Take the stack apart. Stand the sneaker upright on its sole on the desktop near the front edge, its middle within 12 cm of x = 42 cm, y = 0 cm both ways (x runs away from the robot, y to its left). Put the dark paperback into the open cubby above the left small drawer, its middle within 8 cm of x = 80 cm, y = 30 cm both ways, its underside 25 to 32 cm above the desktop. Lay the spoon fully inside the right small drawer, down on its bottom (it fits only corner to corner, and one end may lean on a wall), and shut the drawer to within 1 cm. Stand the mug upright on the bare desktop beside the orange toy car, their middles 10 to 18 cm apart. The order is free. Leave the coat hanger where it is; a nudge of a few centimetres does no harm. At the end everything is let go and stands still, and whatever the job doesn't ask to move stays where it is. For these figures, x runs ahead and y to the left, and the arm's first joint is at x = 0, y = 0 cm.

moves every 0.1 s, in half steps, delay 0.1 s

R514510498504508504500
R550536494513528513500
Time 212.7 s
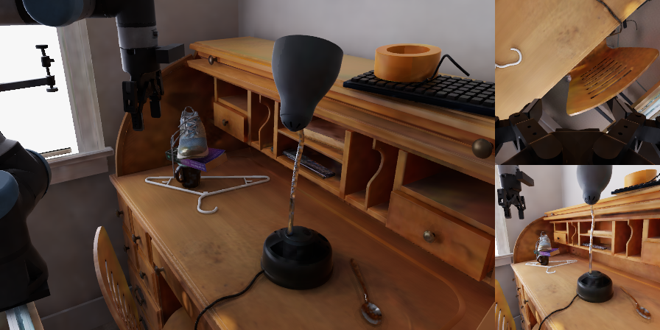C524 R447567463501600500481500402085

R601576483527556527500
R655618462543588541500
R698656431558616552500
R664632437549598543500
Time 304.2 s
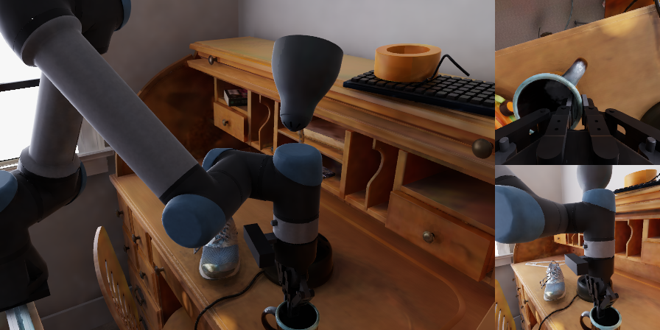C524 R520633398500600499472501596009

hold
hold
hold
R498498500500500502531
R498498500500500502531
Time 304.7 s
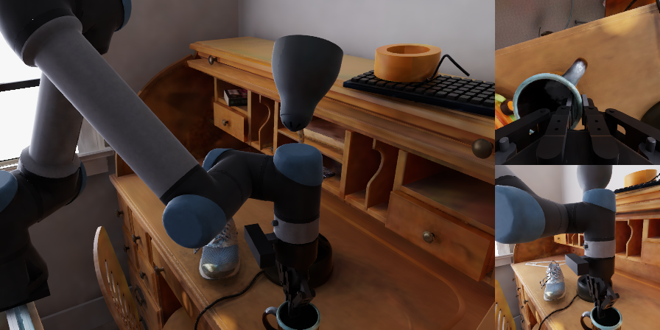C524 R520633398501600499472501596009

R498464502500500500531
R498430502500500500531
R500390502500500500527
R500364502500500500511
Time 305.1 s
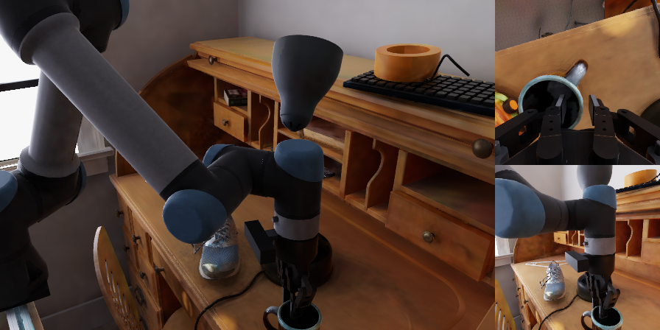C524 R520630398500600499472501596035

R500386502
R498418502
R498450502
R498474502
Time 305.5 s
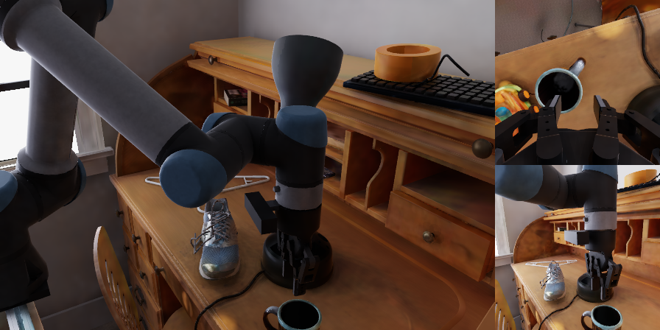C524 R520617398500600499472501596040

R500486502
R500492502
R500496502
hold
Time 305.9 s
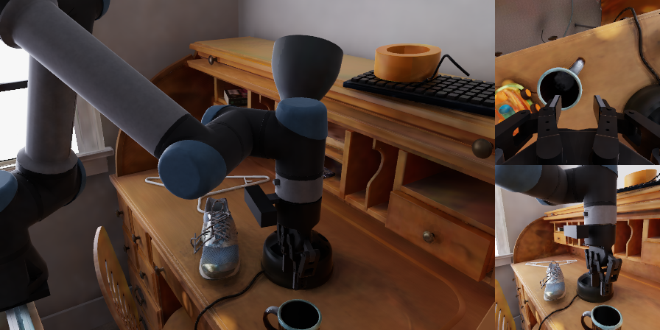C524 R520615398500600499472501596040

hold
hold
hold
hold
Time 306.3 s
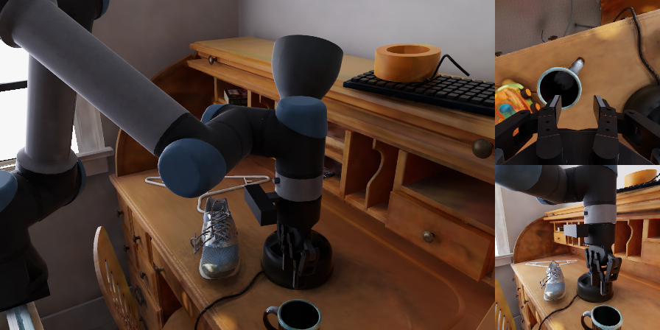C524 R520614398500600499472501596040

hold
hold
hold
hold
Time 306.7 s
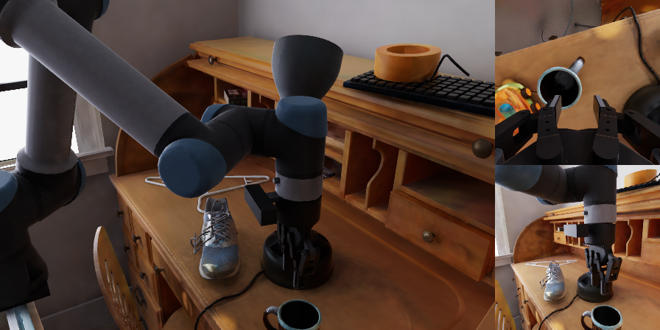C524 R520614398500600499472501596040

hold
hold
hold
hold
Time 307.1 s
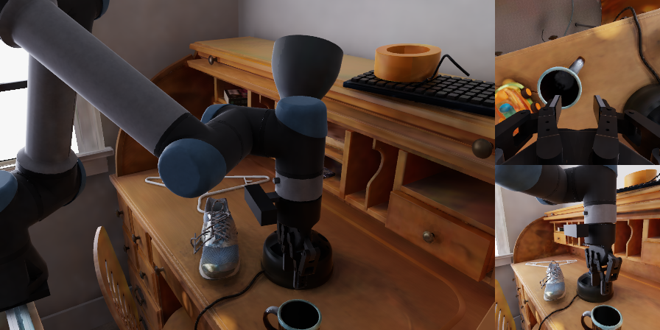C524 R520614398500600499472501596040

done
